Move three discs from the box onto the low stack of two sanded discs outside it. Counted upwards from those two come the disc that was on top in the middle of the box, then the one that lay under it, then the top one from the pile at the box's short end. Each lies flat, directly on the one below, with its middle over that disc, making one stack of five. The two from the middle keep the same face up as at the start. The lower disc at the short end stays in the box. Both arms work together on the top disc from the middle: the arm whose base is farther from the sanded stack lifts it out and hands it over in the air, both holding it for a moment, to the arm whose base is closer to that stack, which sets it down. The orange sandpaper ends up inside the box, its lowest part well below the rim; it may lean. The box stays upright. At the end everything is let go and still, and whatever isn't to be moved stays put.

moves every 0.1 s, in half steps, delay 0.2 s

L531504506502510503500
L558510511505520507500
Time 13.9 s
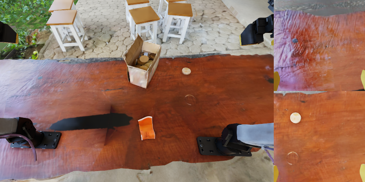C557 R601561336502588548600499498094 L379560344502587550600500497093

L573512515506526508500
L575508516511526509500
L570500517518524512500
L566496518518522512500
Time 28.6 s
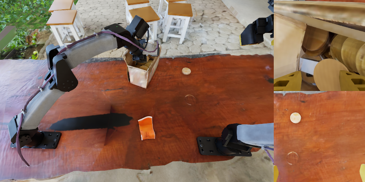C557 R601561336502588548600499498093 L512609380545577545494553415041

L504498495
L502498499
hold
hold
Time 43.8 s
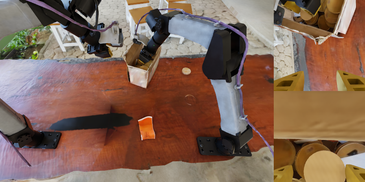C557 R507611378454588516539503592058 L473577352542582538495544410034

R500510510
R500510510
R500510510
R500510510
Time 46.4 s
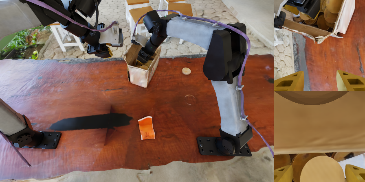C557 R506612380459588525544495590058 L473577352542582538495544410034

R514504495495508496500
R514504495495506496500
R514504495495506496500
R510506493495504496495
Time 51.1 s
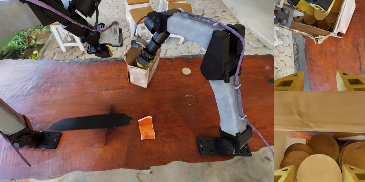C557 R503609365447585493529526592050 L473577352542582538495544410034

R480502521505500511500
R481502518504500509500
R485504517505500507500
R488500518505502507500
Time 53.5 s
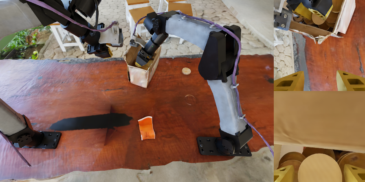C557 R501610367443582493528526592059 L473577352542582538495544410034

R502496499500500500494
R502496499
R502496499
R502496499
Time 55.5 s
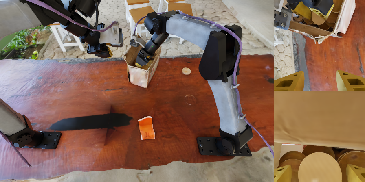C557 R501610367444582493528526592061 L473577352542582538495544410034

R497500502
R497498502
R497498502
R497498502
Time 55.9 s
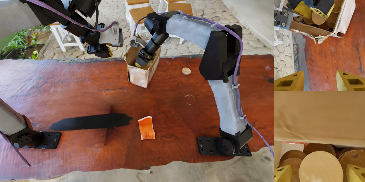C557 R501610367444582493528527592061 L473577352542582538495544410034

hold
hold
hold
R499486503
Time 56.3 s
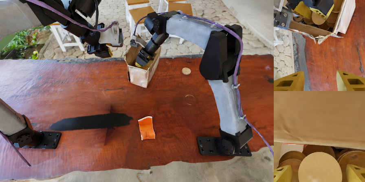C557 R501610367443582494528526592061 L473577352542582538495544410034

R502472506
R510442508513504498500
R522426507523508494500
R543422499525512490500
R553410500529516490500
R560408502529518492500
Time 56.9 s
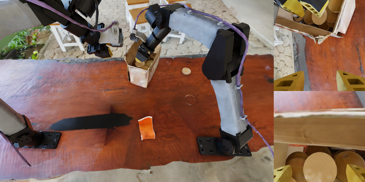C557 R502601368442582501529519594061 L473577352542582538495544410034

R568414507527520493500
R552452512517516493500
R533488516509512492500
R513516515502506492500
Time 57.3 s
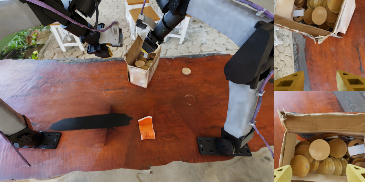C557 R510583366443581517535505594061 L473577352542582538495544410034

R505526514499504491500
R504526512497504492500
R504526512498504494500
R502524511498504494500
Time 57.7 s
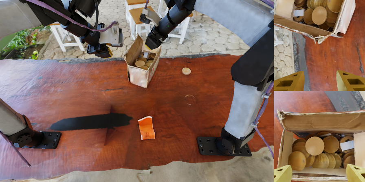C557 R512580367444580521537502593061 L473577352542582538495544410034

R501524509497502495500
R497522507
R496520505
R498514504
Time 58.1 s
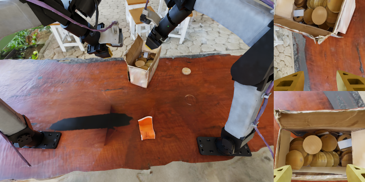C557 R513581368446581522539500592061 L473577352542582538495544410034

hold
R497496499
R497494499
R499494498
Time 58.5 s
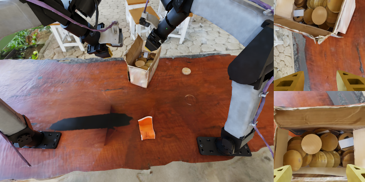C557 R513583368447582521539502592061 L473577352542582538495544410034

R499496498
R499496498
R499496498
R500496500
R500496500
R499496498
R499496498
R500496500
R500496500
R500496500
R481520501497496499500
R465544502492492498500
R453568506489488498505
R445582504486486497505
R452566497487486499500
R458548495490488500500
R465534495494490502500
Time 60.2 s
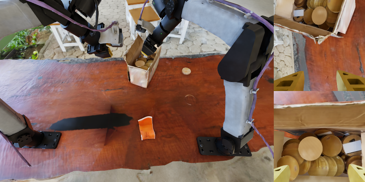C557 R509593370449585515537506593065 L473577352542582538495544410034

R474526494494492502500
R476536490490492500500
R475540493490492500500
R476540490490492500500
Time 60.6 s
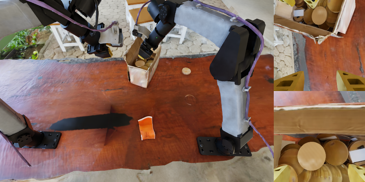C557 R506597370449585511535509593065 L473577352542582538495544410034

R481532486492494498500
R483526485492494498500
R484526487493494500500
R484532487490494500500
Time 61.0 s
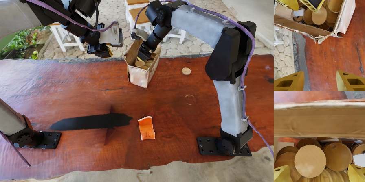C557 R504601371449586509534511593065 L473577352542582538495544410034

R484536487490494500500
R482538488489494498500
R484530487492494498500
R484520487493494500500
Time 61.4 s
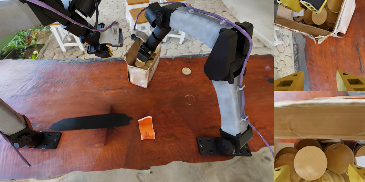C557 R504603371450586507534512593065 L473577352542582538495544410034

R487514485493496500500
R487514485493496500500
R487514485494496499500
R487514485494494499500
R491514487494496499500
R496512491494498499500
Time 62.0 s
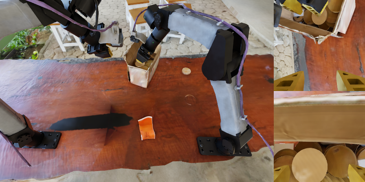C557 R503605371450586506533513593065 L473577352542582538495544410034

R501508494
R504504495
R505502497
R505502497
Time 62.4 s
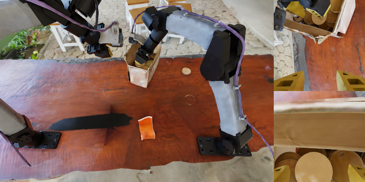C557 R501606370449586504532515594065 L473577352542582538495544410034

R503500498
hold
hold
hold
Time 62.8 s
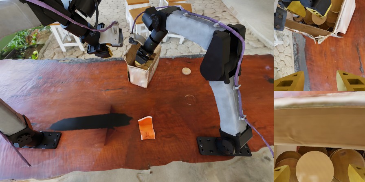C557 R502607369450586503532515593065 L473577352542582538495544410034

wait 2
R499508498
R497514495500498500500
R497514495
R498520497
R496520498
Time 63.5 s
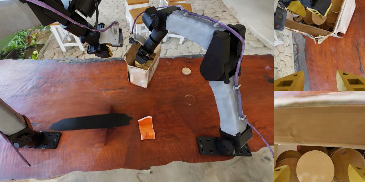C557 R502607369450587503532516593065 L473577352542582538495544410034

R497518502
R496512508
R494506512505498504500
R496506515505498504500
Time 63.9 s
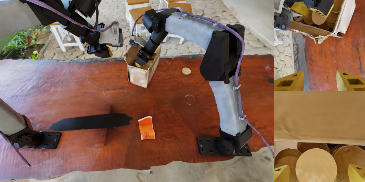C557 R502609368451587501532517593065 L473577352542582538495544410034

R497506517505498504500
R499502520505498504500
R496496519508498504500
R496492515508498504500
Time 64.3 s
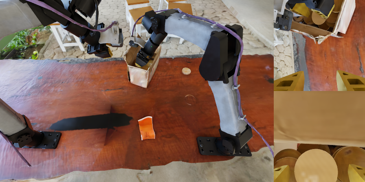C557 R502610368451587500532518593065 L473577352542582538495544410034

R499494513507498503500
R499494513507498503500
R499494513507498503500
R500496510505500504500
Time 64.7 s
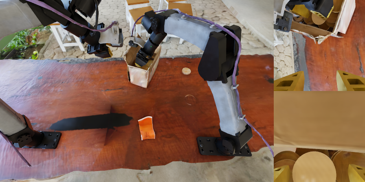C557 R502610369451587500532517593065 L473577352542582538495544410034

R500498510
R501498509
R502500506
R504500502
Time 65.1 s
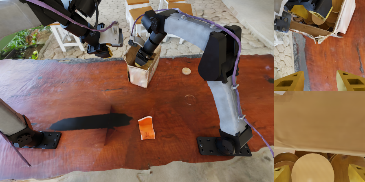C557 R501610370450586502531516594065 L473577352542582538495544410034

R504502499
R503502498
R502500496
R501496497
